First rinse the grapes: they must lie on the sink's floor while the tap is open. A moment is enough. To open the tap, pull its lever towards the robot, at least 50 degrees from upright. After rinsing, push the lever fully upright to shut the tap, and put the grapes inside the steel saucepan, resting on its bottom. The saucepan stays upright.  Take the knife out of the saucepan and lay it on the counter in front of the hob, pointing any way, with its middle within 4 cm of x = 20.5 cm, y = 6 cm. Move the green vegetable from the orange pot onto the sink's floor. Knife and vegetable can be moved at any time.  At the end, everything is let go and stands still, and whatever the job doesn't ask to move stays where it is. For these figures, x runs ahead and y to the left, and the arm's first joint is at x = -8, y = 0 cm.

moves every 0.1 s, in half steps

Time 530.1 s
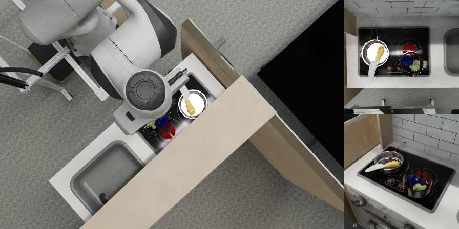C588 R485728265499600499426499433078e407644351

R507518505500502500482
R511536511502504502482
R522564520504508502500
R531586527506512503508
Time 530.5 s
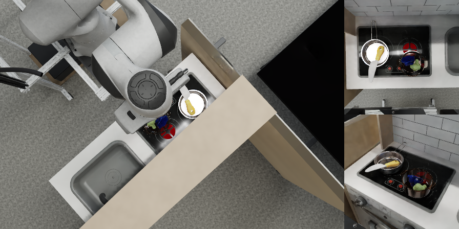C588 R486731266499600500425499434060e408644350

R535594531506512503500
R537600530506514503500
R537602530506514503500
R537604532508516503500
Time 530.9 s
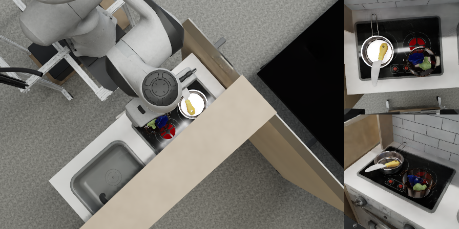C588 R490744270498600502422499438060e414641344

R529580525506512503500
R531580525506512503500
R533584525506514503500
R535594531508516503500
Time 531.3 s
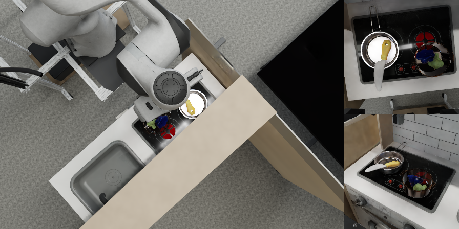C588 R494754273497600504418500442060e421638338

R529580525506514503500
R529584527506512503500
R531588527506512503500
R535596531506512503500
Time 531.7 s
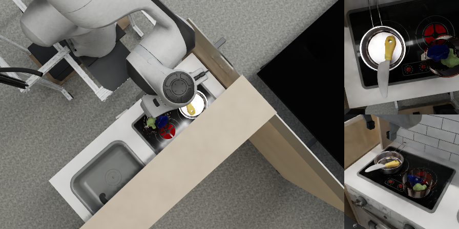C588 R497764276495600507416500446060e430637330

R529580527506510503500
R527578525506510503500
R528570523506512501500
R530566519506512501500
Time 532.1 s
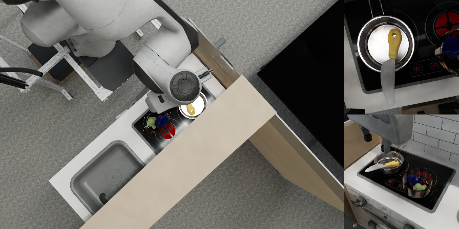C588 R500775280494599509413500450060e440638322

R528560519506510501500
R526554518506508501500
R521542514504506502500
R519536512504506502500
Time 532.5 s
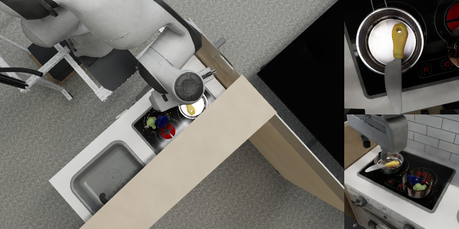C588 R502780281494599511412500452060e445639318

R517532510502506502500
R517532510502506500500
R517532512502506500500
R515532513502506500500
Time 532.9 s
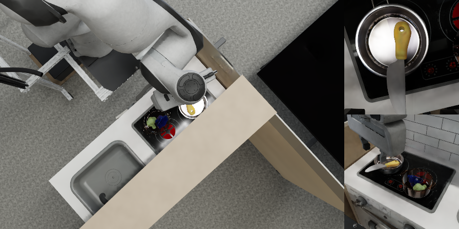C588 R503783282494599511412499453060e448640315

R515532513504506502500
R513526511502506500500
R513520509
R511516507
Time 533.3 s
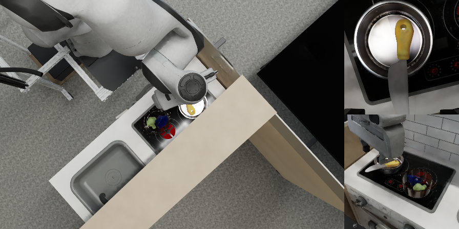C588 R504784282493599511411499454060e450641314

R511514507
R511512507
R509512509
R507512507
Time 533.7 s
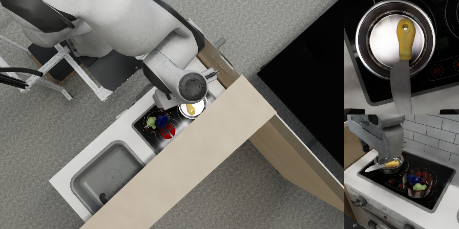C588 R504785283494599512411500455060e451641313

R505508506
R502506502
hold
hold
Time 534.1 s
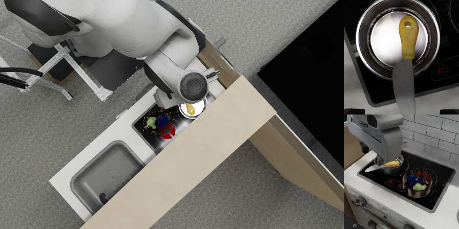C588 R505786283494599512411500455060e452642312

hold
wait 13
R488520501501502494480
R478544504501504486480
R479558506501502486494
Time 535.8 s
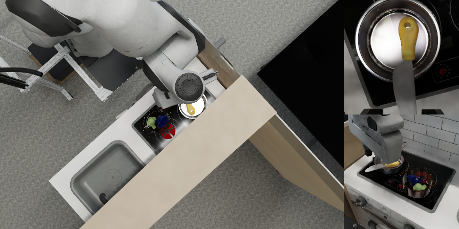C588 R504788283499599512409504458035e453642311

R480564506501500490509
R496562502
R512556499502500498500
R530540501500510496500
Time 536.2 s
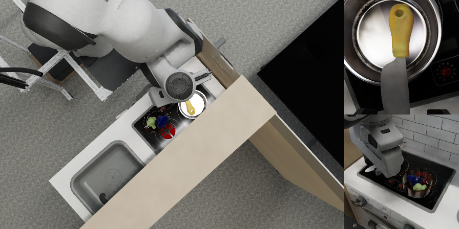C588 R503794284502599511409507459040e458645307

R547528503499520492500
R555520507499528488500
R555514509499532488500
R546500501501528490500
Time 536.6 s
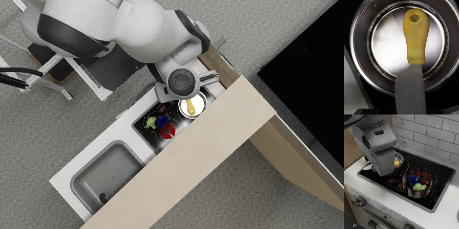C588 R509795285509599508405511471040e461647304

R539484492501522492500
R514478495502514496500
R490474503502508498500
R484472504498504504500
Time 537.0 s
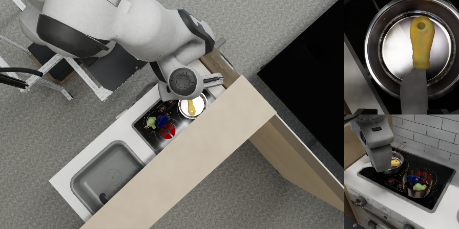C588 R512793284512599507403514478040e461646305

R484470504495500511500
R499466492492496517500
R510464483490496521500
R511470487494498517500
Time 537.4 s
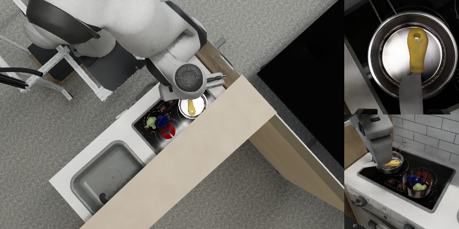C588 R512789282507600502403507476040e458644310

R512474481492498519500
R510478475490496523500
R507480471488496525500
R507480467486496525500
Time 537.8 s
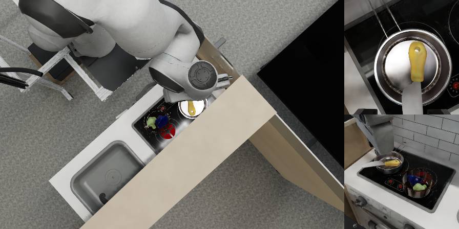C588 R514786279498600497403498474040e457643312

R501486470486496525500
R495490472486496525500
R491496475486496525500
R490498477486498525500
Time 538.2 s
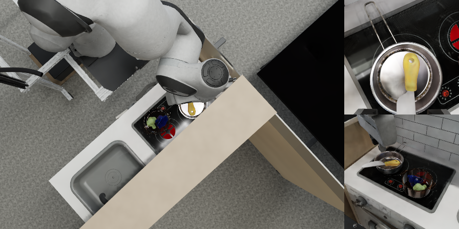C588 R514784276489599491405487473040e457643312

R492500481490498519500
R494502484493498515500
R495504486495500511500
R495506486497500510500
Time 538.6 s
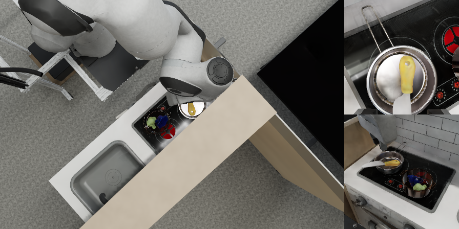C588 R514784275486598489405483473040e457643312

R495506488497500508500
R495506488497498508500
R497506490497498506500
R499506494
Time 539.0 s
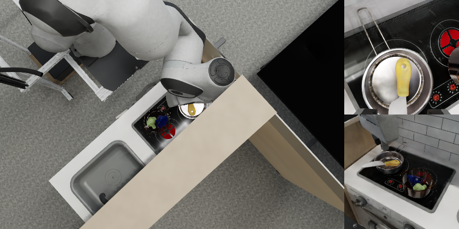C588 R513784274483598487406480473040e457643312

R500506496
hold
hold
hold
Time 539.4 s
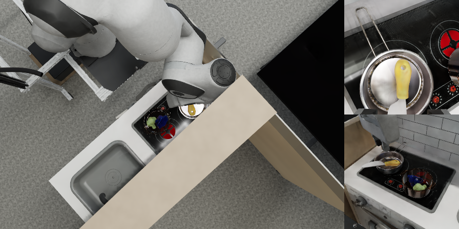C588 R513785274482597487406479473040e459644312

hold
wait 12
R500502498500500500490
R498508496500500500490
R497514494
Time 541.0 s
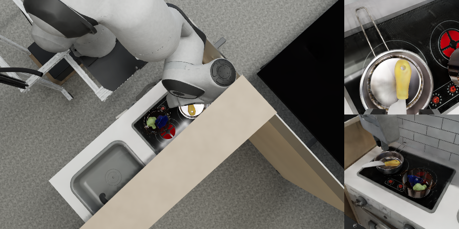C588 R513785274482597487406479473027e459644312

R497518490
R497522490
R499524488
R501526486
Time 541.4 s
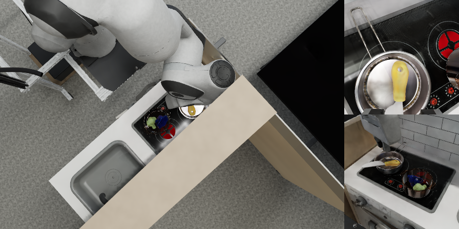C588 R512785273481597487406478473028e459644311

R502528482
R504524483
R506526481
R506528481
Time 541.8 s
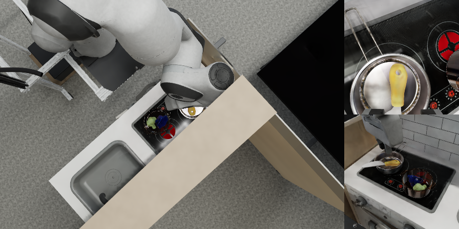C588 R512787272481597487406478473028e460645311

R506528481
R504532481
R504534481
R502532484
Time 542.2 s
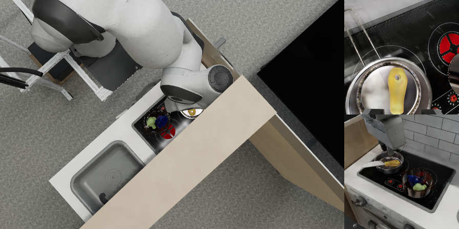C588 R512789270481597487406478473028e463646309

R502534484
R503534486
R505532485
R505532487
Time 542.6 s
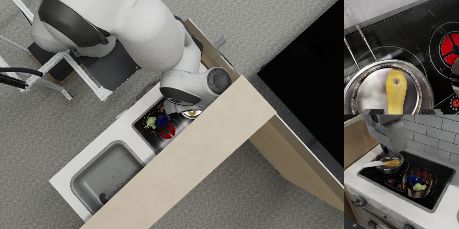C588 R511791269481597487406478473028e464647308

R503534488
R503532488502496498500
R503534488
R503534490
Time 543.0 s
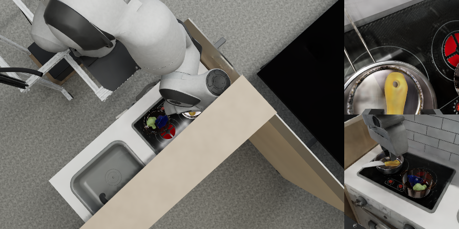C588 R511794269481597487406478473028e466648307

R503532490
R503532490
R503534490
R505532491
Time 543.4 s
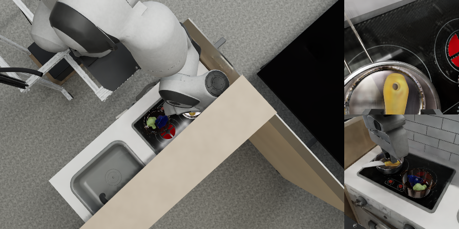C588 R511796268481597487407478472028e469650306

R503534492
R505534491
R505532491
R505532493
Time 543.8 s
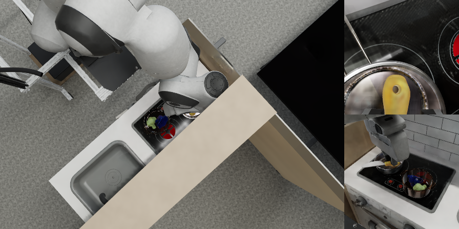C588 R510798268481597487407478471028e470651305

R505532493
R504526500
R504520504
R507514509
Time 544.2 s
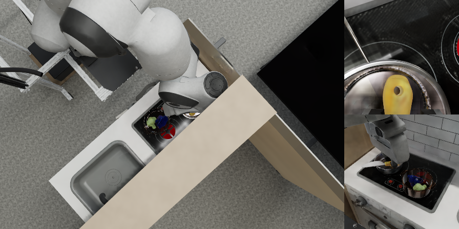C588 R510800269481597487407478471028e472652305

R507512513
R507510511
R505510510
R503510506
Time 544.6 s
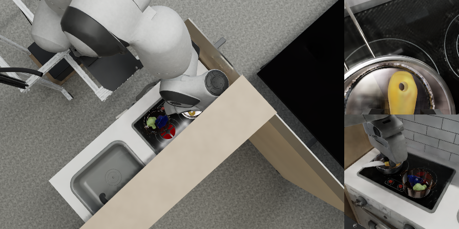C588 R511800270481597487407478471028e472652305

R500510504
R500510504
R500512504
R500510504
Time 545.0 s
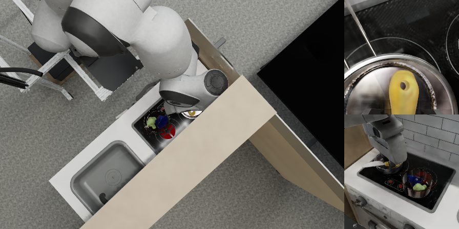C588 R511801270482598487407479471028e472652305

R500508502
R500504500
hold
hold
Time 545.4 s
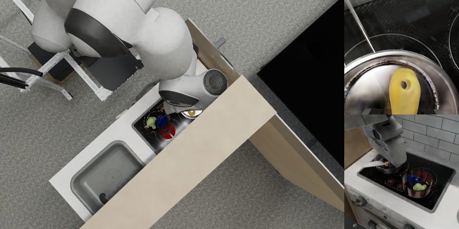C588 R511801270482598488406479471028e473653305

hold
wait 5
R502498498498500500471
R502498500500500500471
R502500500500500500482
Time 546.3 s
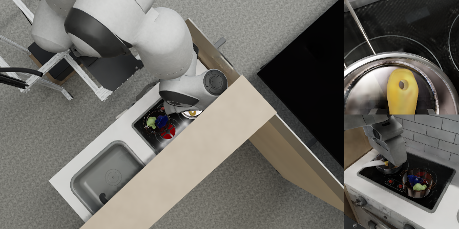C588 R511801270482598487406479471019e473653305

R500500500500500500482
R500500500500500500482
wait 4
R497482510
R492464523
R493452527
R489440531
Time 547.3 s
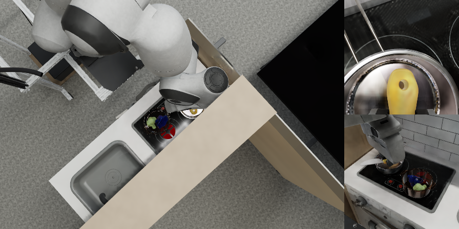C588 R512799271483598487406480471019e471651307

R483430534
R480422538
R480432524504496502490
R481446510508490499490
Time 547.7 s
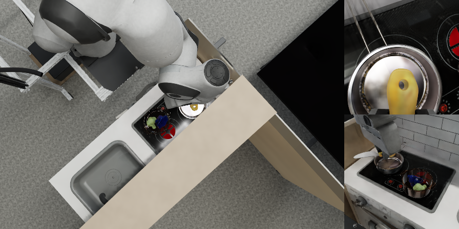C588 R512791274484598486407481470019e464646310

R479466506512484499490
R476482504514478499490
R475492509516474496490
R479496512516470494490
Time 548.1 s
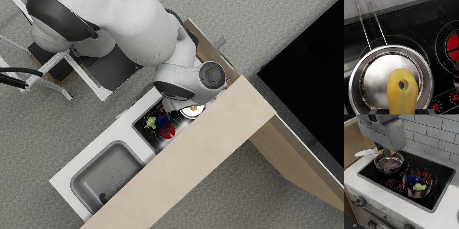C588 R510789274487599490411484458019e460645310

R481496514517468492490
R481492516517466490490
R482490518519462488490
R480488518521458488490
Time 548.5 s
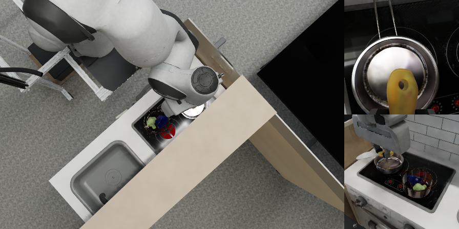C588 R509789275492600495418490444019e459644309

R478486520521454486490
R476486520521450486490
R474488521521448484490
R472488521521448484490
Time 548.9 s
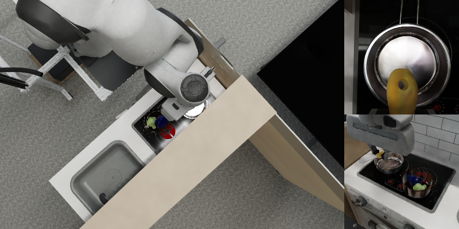C588 R507789278499600507435504424019e456643309

R472490519521448484490
R472490519521448484490
R474492521517446486490
R476490520511446487490
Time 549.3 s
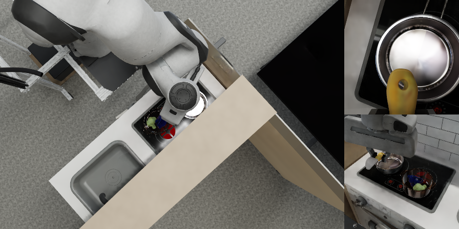C588 R504789279503599514458514410019e454643309

R478490522505444485490
R478490522502444484490
R478490522498444484490
R478492518496446482490
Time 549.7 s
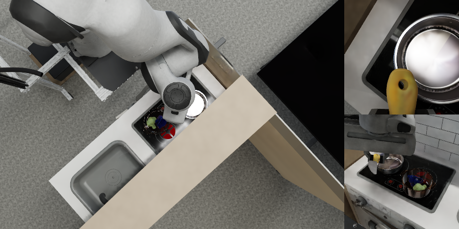C588 R503789281506599516481517403019e454643310

R477494516494446482490
R475494515494446482490
R475496513492444483490
R477496512492444483490
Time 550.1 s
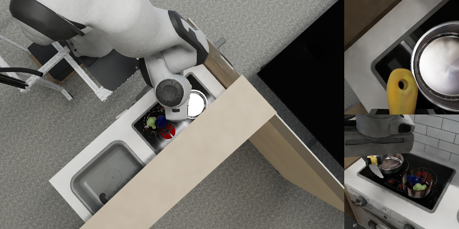C588 R501789283510598516509515402019e453642310

R477496512492444483490
R479498512492446483490
R479498510492446483490
R481500510492446483490
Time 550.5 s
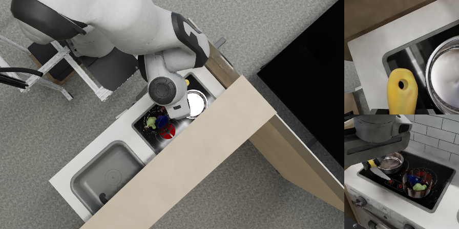C588 R500790284514598516536511407019e453642311

R481502510492444483490
R483504510492444483490
R483508510492448483490
R483512510492452485490
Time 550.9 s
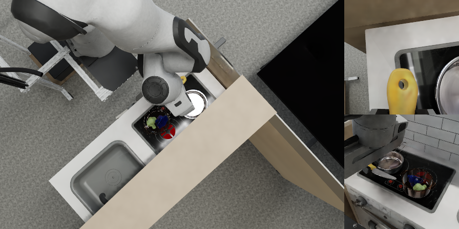C588 R498790286518597517560503420019e453642310

R485530514495468490490
R485544516497480494490
R489552515500490498490
R497548510
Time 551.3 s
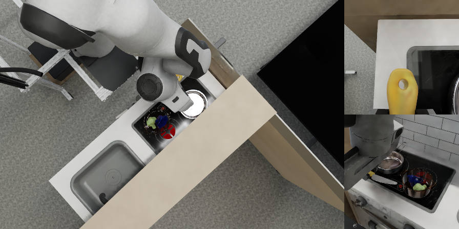C588 R495795288518597517568500426019e457645306

R503544506
R506540503
R506534503
R507532505
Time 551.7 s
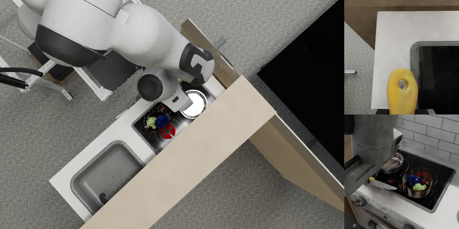C588 R496799288518597518568500427019e460648300

R504524504
R504522504
R504522502
R504522502
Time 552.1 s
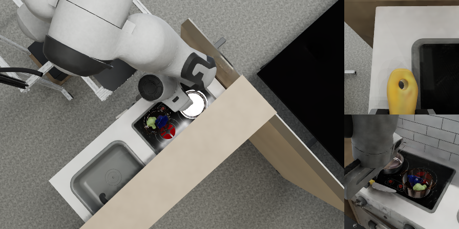C588 R496801289518597518568500427019e463650297

R504518502
R502514502
R502510500500500498522
R502506500500500498522
